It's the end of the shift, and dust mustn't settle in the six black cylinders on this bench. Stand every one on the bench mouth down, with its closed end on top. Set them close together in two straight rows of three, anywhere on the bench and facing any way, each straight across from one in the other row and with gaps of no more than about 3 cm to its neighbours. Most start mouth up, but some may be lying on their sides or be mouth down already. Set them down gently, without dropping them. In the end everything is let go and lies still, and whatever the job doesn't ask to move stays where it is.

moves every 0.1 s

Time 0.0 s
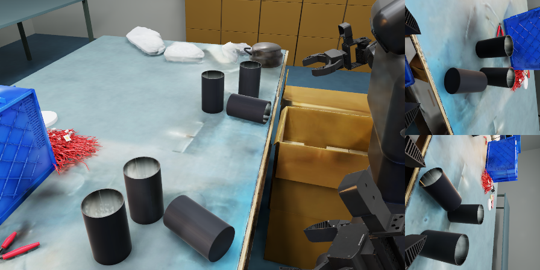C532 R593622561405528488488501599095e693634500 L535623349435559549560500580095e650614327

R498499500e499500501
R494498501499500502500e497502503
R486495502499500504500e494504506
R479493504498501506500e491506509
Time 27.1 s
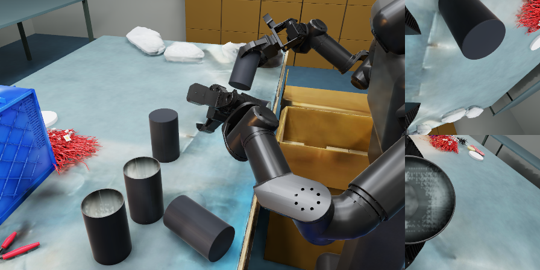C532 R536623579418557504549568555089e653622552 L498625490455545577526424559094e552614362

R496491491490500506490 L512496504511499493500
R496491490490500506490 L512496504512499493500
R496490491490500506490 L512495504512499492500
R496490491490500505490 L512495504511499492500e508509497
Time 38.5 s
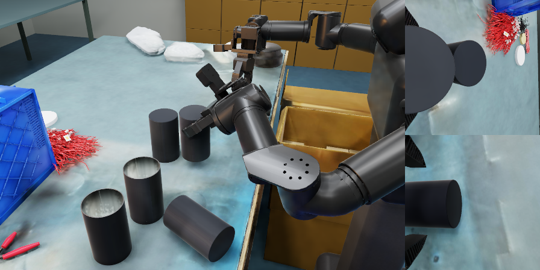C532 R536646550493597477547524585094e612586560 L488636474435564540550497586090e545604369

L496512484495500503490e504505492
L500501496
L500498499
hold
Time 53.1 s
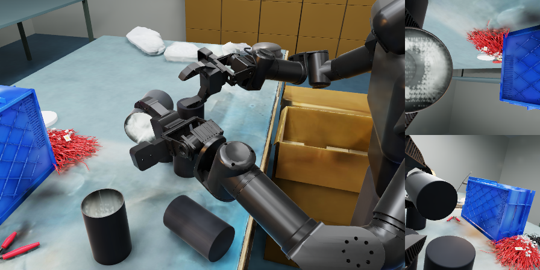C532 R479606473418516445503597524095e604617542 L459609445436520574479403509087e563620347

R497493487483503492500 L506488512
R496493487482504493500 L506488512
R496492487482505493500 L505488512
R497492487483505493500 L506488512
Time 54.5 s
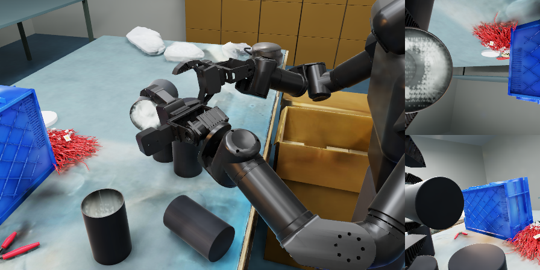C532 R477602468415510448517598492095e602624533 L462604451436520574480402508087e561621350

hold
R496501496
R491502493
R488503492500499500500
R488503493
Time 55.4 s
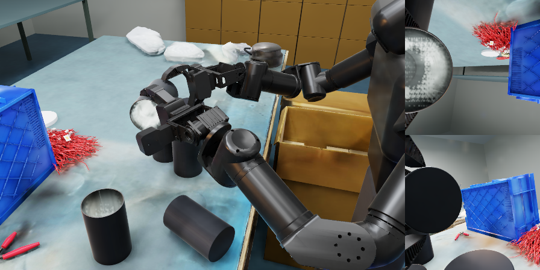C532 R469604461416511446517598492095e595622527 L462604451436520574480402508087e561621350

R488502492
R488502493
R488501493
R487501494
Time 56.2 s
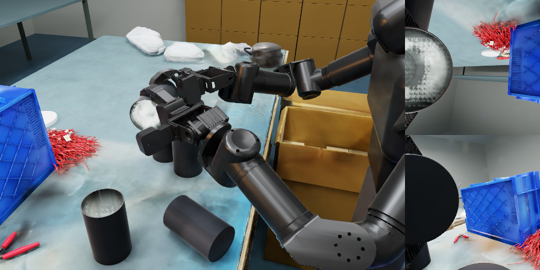C532 R462605456417510446517598492090e589618523 L462604451436520574480402508087e561621350

R497501503500500500484
R498501503500500500489
R498501503500501500489 L500500500500500500514
R499501503500501500489e499494506 L500500500500500500509
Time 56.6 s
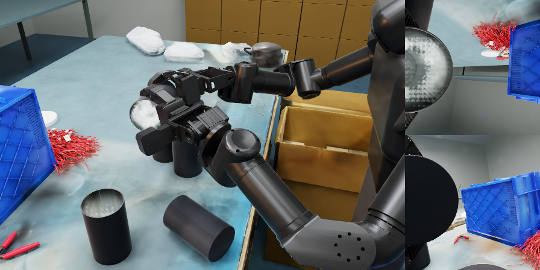C532 R462605456417510446517598491088e589618524 L462604451436520574480402508089e561621350

R499501503e499493507 L500500499500500500507
R499500502 L501500498
R499499502 L503500493
L504500489
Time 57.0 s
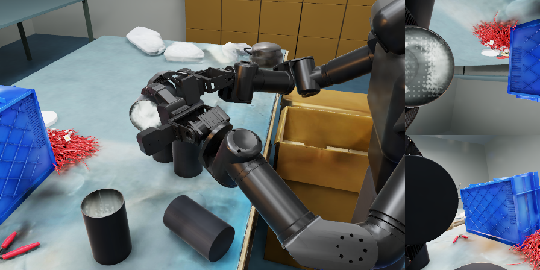C532 R462605456416510446517598492088e589616525 L463603449436519574480402508094e562621349

L505500486
L506500486
L506500486
Re499494505 L505500486
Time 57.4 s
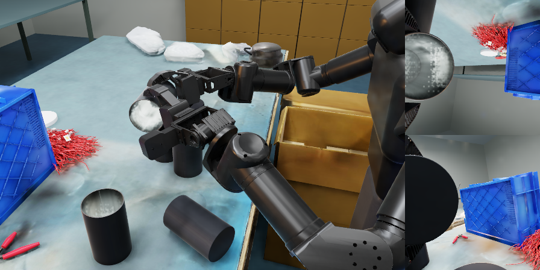C532 R462605456416510446517598491088e589616525 L465602444436519574480402508094e564620344

Re499494506 L505501486
L506501486
R505497498 L504500486492500500500
R509494498 L503500487485499501500
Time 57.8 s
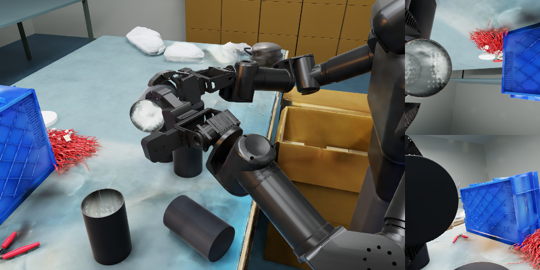C532 R463605456416510446517598492088e589615527 L467601439435524572480403515094e566617340

R507494499 L501497492489499502500
R506493499 L499497494489500501500
R509492499 L497499490484499501500
R511490498 L494491489482499503500
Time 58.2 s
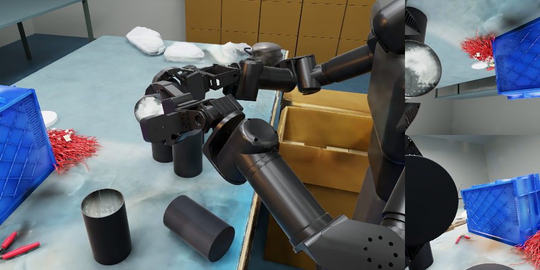C532 R466602456416510446517598492088e591616528 L466599435434536566482407533094e563611339

R511490498 L494492491481499502500
R511491498 L492492491481499502500
R511491499 L492491491482499502500
R511490499 L491491493482499502500
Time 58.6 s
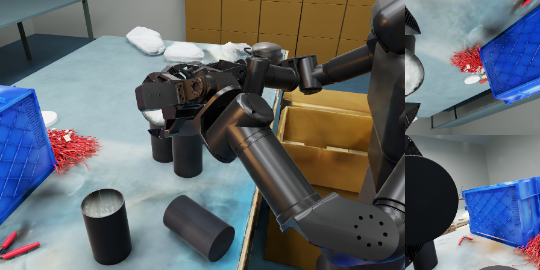C532 R470599455416510446517598492088e592617530 L464596432432551553484419557094e557604341

R511490498 L491491495482499502500
R507494498 L494495498490499501500
R502498499 L498499500
L499504499
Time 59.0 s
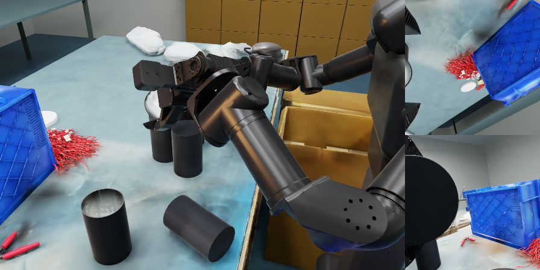C532 R472597455416510446517598492088e593617530 L462593431431555547485426566094e553600344

L499504499
L499504499
L500504499
L500503499
L500502499
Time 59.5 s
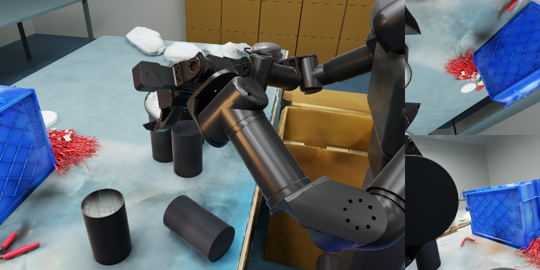C532 R472597455416510446517598492088e593616531 L462594431431556546485426566094e553600344

hold
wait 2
R504501497503499500490e501499502
R515505489511494501490e502497506
R531512479521489504490e505495512
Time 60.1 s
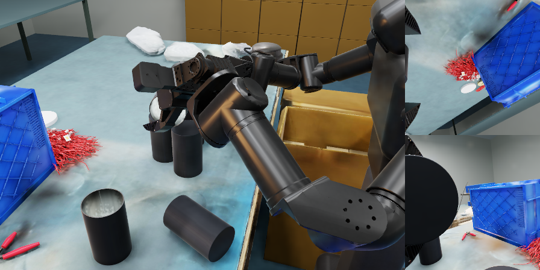C532 R476599452419515443516599504088e594615533 L462594431431556546484426566094e553600344

R544523477530485505490e508493517
R554538481538484505490e511491520
R557549494545485506490e512490522
R556556510549486506490e514489522
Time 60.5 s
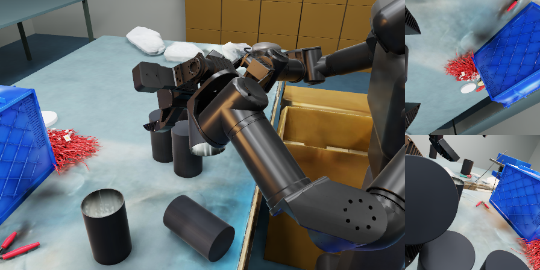C532 R498616448430544445502579561088e598612541 L462594431431556546484426566094e553600344

R550556528551489506490e514488521
R541549543549493507490e515487520
R533536549545495508490e515488518
R525524549538497508490e513490515
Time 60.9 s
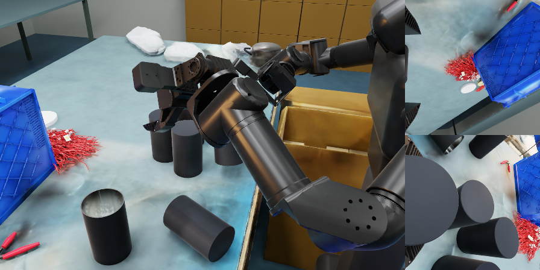C532 R513635467428565477489522597088e604607548 L462594431431556546484426566094e553600344

R517512539528499507490e511492511
R510506524517500504490e506495507
R504501508507499502490e502498502
R501499502
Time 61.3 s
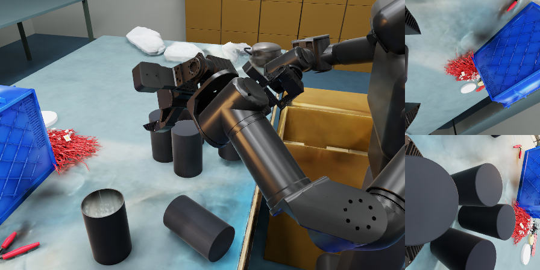C532 R516637475424565490487500599088e606605551 L462594431431556546484426566094e553600344

hold
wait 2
L496508494495500502500e501498498
L488529476481499505500e502493492
L479553450465498507500e505486486
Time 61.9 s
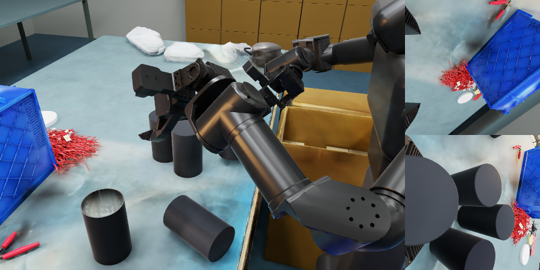C532 R516637475424564490487500599088e606605551 L459602424427560534487440579094e554598342

L476567425455497506500e508483481
L480568408453497503500e510484480
L487556410459497501500e510487483
L494534436473497499500e507491489
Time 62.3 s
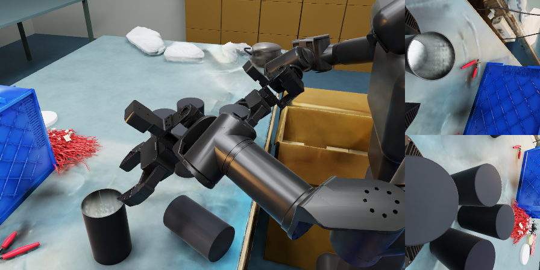C532 R516637475424564490487500599088e606605551 L452625392424564495486490599094e557593335

L498513474489499499500e502496496
L499501495
hold
hold
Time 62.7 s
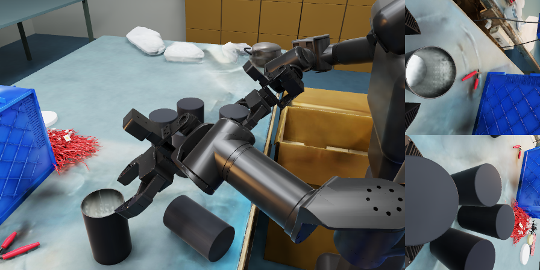C532 R516637475424564490487500599088e606605551 L451628385424564488484500599094e558592334

hold
hold
R495502502 L496504502
R491503504 L493508502
R488502505 L493512502
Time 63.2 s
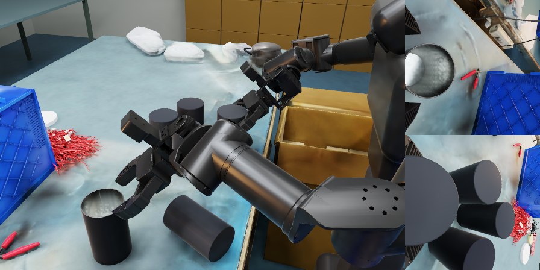C532 R514638477424565491487500599088e606605551 L449630386424564488485500599094e557592335

R488500504500500499490 L493513501
R487500503 L492513501
R487499503 L492512501
R488499503 L492512501
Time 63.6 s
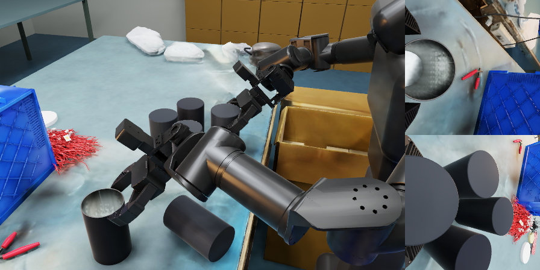C532 R510638479425565491488499599088e605604551 L446634386424564488485500599094e556594337

R488499503 L492512500
R487500502 L492512500
R487500503 L492512499
R488502502 L491511499
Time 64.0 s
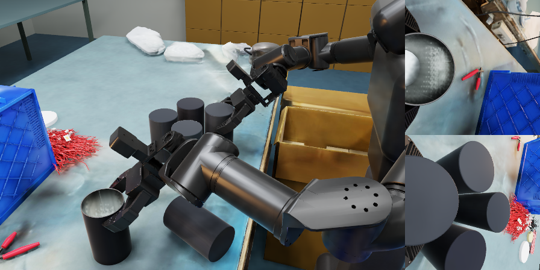C532 R505639481425565491488499599088e603603550 L443639386424564489485500599094e555595339

R489504503 L490511499
R491507501 L492509500
R492509501 L494506500
R495510499 L496503500500500500482
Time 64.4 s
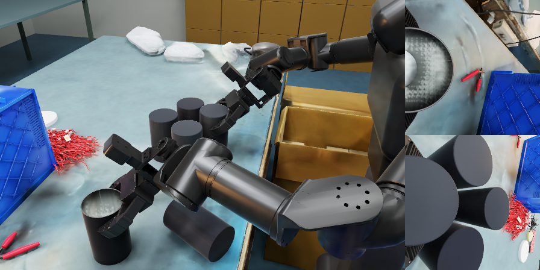C532 R501641483424565491488499599088e603603549 L440642385424564488485500599094e554596341

R498510498 L497501500500500500482
R500508496 L499500501500500500484
R500507496 L500500501500500500487
R500504497499500499514 L500496501500500500487
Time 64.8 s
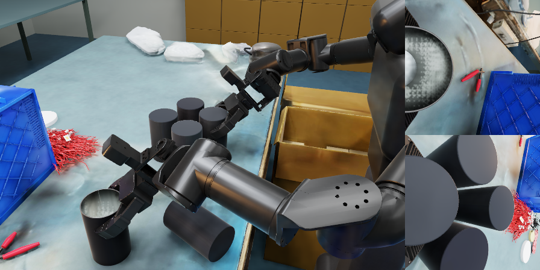C532 R501644483425565491488499599088e603604549 L440642385424564488485500599089e554596341

R500502497499500499508 L500493501500500500487
R500499497500500499507 L502490504505498501490
R501498497 L505488507510495502490
R503494497 L508490507511494502490
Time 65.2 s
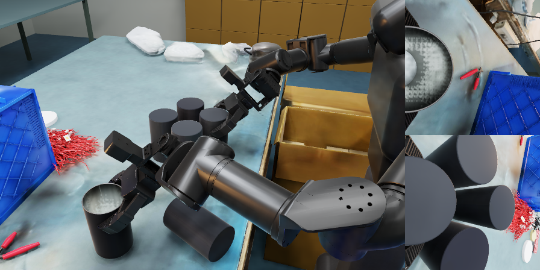C532 R502643483425566492488499599094e603604549 L441639387424564490481492598089e555597340

R506492498 L509493508511494501490
R507489499 L510494508511494501490
R508489501 L510494508511494501490
R508488500 L510495509511495500490
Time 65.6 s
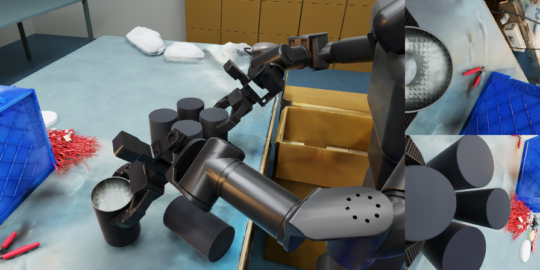C532 R504639482425566491488500599094e603603550 L446637390424565494473477593089e557599338

R508488501 L510495509511495500490
R507488500 L510494508511494500490
R506488500 L510495508511494500490
R505488499 L510495509511495500490
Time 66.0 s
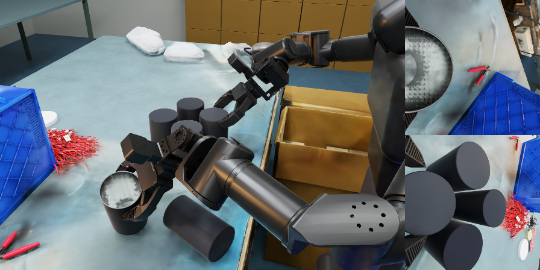C532 R507634483425566491488500599094e604601552 L450636394425566498465463586089e559601337

R504488498 L510495508510495500490
R503489494 L510495508510495500490
R501489492 L510495508511496499490
R500491487 L510495508511496499490
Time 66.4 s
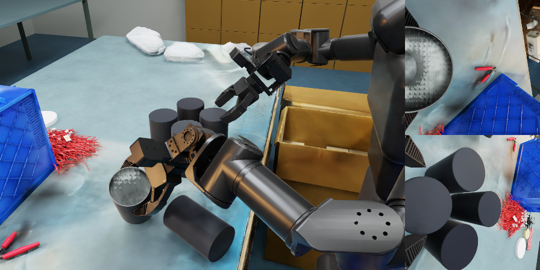C532 R508629481425566492489499599094e602599551 L454635398426567503460451577089e561603336

R499492486 L510494507510495499490
R498494485 L511495509510496499490
R497494486 L510494509511496499490
R497496486496500498500 L510494509511497499490
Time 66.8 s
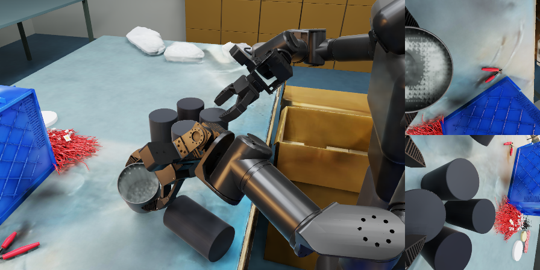C532 R507626477425566492488499599094e599599549 L458634400427568508455443568089e562605335

R497496486493501497500 L510493508510497499490
R496495486489502495500 L510493508510497498490
R496495485486503493500 L510493508510497498490
R495496486485504493500 L510493508510497499490
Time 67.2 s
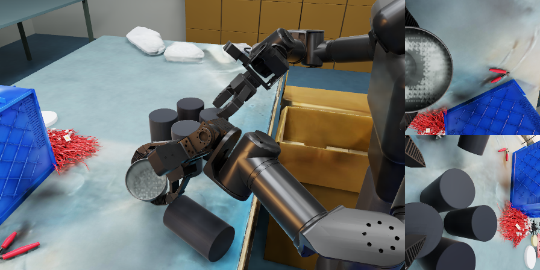C532 R506624471430569483493517598094e597599547 L463631404428568515450434556089e564606334

R496497486485503493500 L510494508511497499490
R497497486485502493500 L510494508511497498490
R496495486485502493500 L510492507510498498490
R496495485484502493500 L510491508510498499490
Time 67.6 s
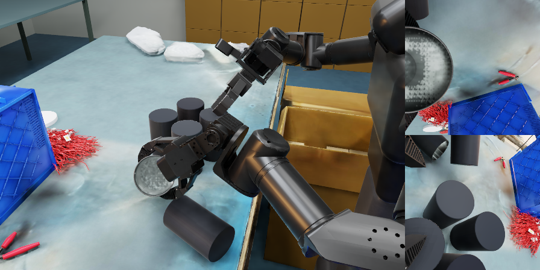C532 R505622466436571470499538592094e596601545 L467630408430567523446429544089e566608333

R495495486484502493500 L510492507510498499490
R496496487484501493500 L510492507511499499490
R496495487484501493500 L509491507511499499490
R495495487483501493500 L509491506510498499490
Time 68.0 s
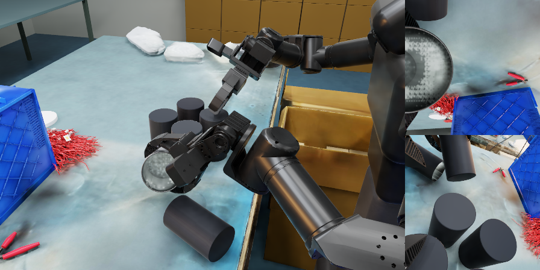C532 R503619461442568455505558581094e596604544 L471627411431565531443424532089e568609332

R495495486483501494500 L510491507510499499490
R496495487483501494500 L510491508510500500490
R496494486483501494500 L509490506510499500490
R495494487483501495500 L509490505510499499490
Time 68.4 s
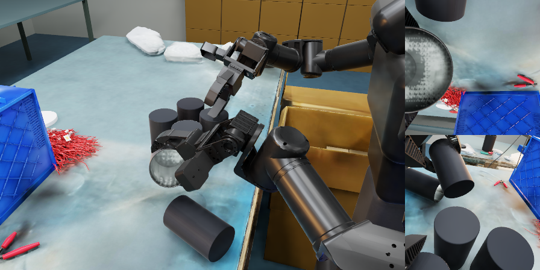C532 R501616457446560441512575565094e596607542 L475624414431561540442421521089e571611331

R496494487483501495500 L509490506511500500490
R496494488483501495500 L509489506511500500490
R495493488482501495500 L510491505510500500490
R495493488482501495500 L509489506510500501490
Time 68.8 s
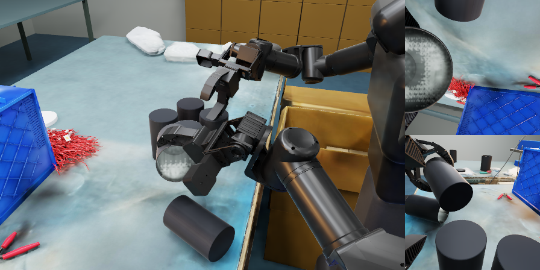C532 R499613452448547428518588544094e597612540 L479621416432555548442419509089e575613329

R495494488482501496500 L509490506511500500490
R496493488481501496500 L509490506511500500490
R496493489481502496500 L509490506510500501490
R495492489481502496500 L510490506510501501490e515523508
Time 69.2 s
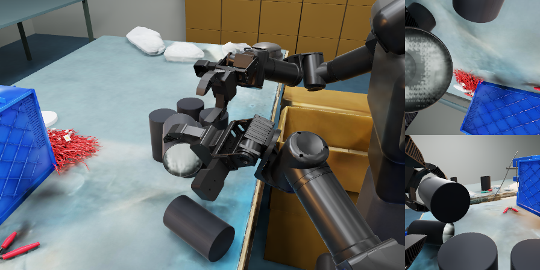C532 R498609448448529419523595519094e599617537 L483617419432547556442418498089e579618329

R496492489481502497500 L510490506511501501490e517527512
R497497493489501498500 L505494503507500501490
R499501496497500498500 L501497500
R500500498 L500497500
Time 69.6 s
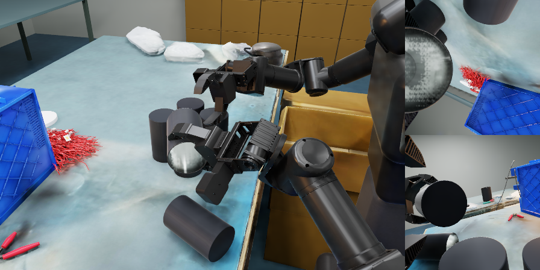C532 R497608446448520417526596507094e600621535 L485616420432542560443419492089e583624332

R500499498 L500497500
R500499497 L500497500
R500499497 L499497500
R500500498
hold
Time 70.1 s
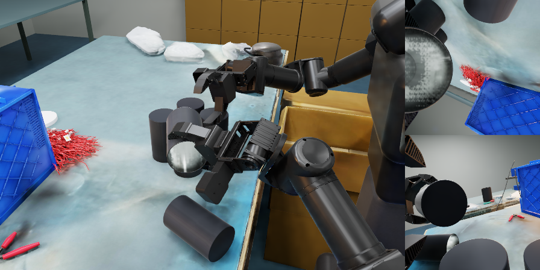C532 R497607446448520417526596507094e599621534 L485615420432542560443418492089e583624332

hold
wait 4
R498501496
R495503491
R494504489
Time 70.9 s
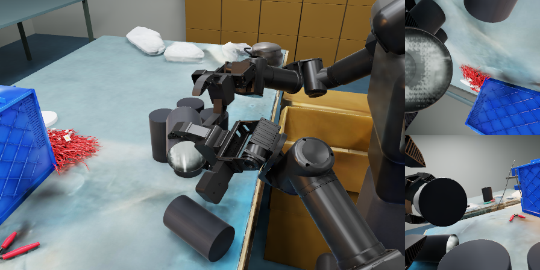C532 R495608444448520417526596507094e598621533 L485615420432542560443418492089e583624332

R494504489 Le502509507
R493503490 Le502510508
R493503489499499500500
R493503489
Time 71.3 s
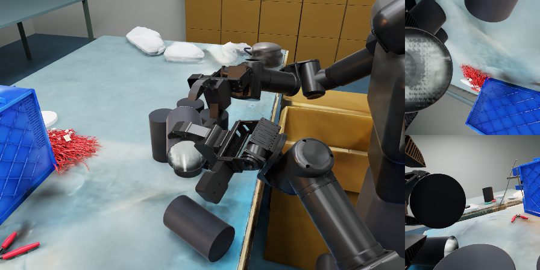C532 R493609439449519416526596506094e595621529 L485615420432541560443418491089e583626334

R493504490
R494503490
R494503489
R493503489
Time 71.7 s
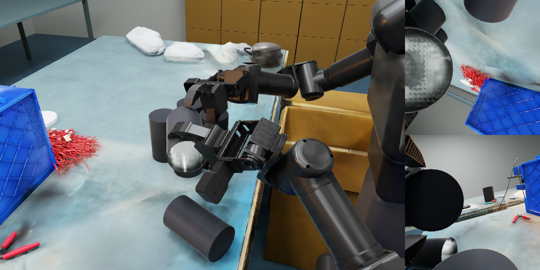C532 R490611435449519416526596506094e593620526 L485615420432542560443418492089e583626334

R493502489 Le502506505
R493502490 Le502506505
R493503489
R493503490e492491497
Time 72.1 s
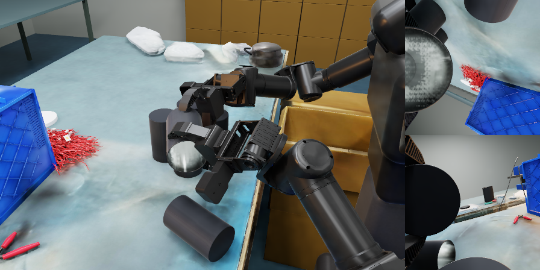C532 R488611430449519416526596505094e590619522 L485615420432542560443418491089e583627335

R494503489e491490499
R493504491
R492504491
R494502491
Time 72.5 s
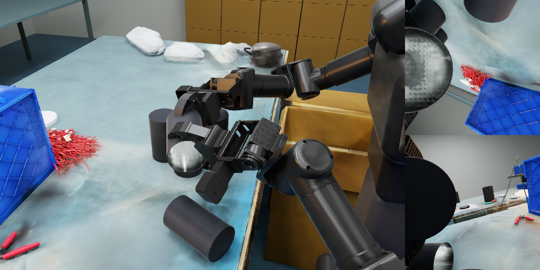C532 R485613426449519416526596506094e587617521 L485615420432542560443418492089e583627335

R496501493
R497502497500500500481e496492503
R499501498500500500481e496491505
R498502503502500500484
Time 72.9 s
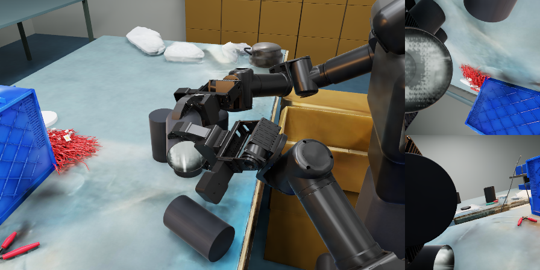C532 R484613423450518416526596505090e585615520 L485615420431542560443418491089e583627335

R498502504501500500487
R498502504501501500487 L501501501500500500514
R498502504501501500487 L501501500500500500506
R499502503 L502500499500500500505
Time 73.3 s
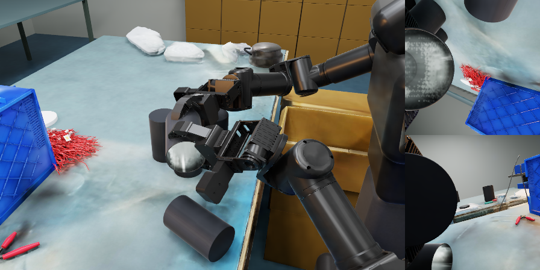C532 R484613424449519416526596507090e585614521 L485615420431541560443418491091e584628335

L502500498
R501498499 L504499494
R501498499e499495504 L505498491
Re499494505 L506497488
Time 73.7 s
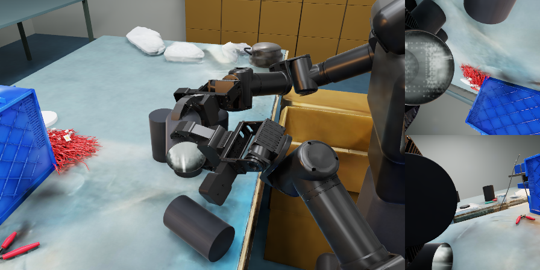C532 R484613424449519416526596506090e585614521 L486614418431541560443418491094e585627334

L507497488
L508497487e512505499
L508497488e512507501
L507497488
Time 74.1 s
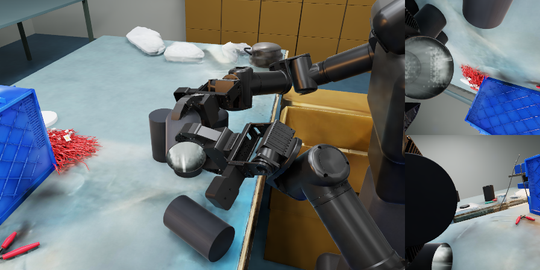C532 R484613424449519416526596507090e585613522 L490612413431541560443418492094e590629333

L506497489
L505499493
R501497503502500501490 L504498494501499498500
R503494504505499502490 L505498494502498497500
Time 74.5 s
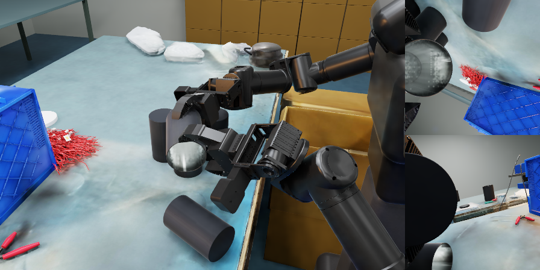C532 R484613425449521416525596508090e585612523 L492611410431542559443419491094e592629332

R503493504505499502490 L503497494502498498500e502508508
R504492504506499502490 L504496495503497497500e499508509
R505492506508499501490 L503492494504496496500
R505490507508499502490 L504489494504495496500
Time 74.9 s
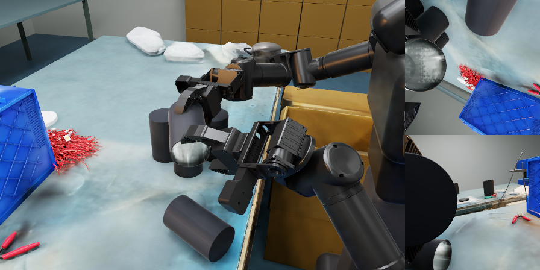C532 R486609427450528418523596518090e584609525 L493609407431543558439422485094e592631334

R505489506508499503490 L504490494504495495500
R505490506508499502490 L503491497504496495500
R505489505508499502490 L501491499504496496500
R503493503505499502490 L500495501502498498500
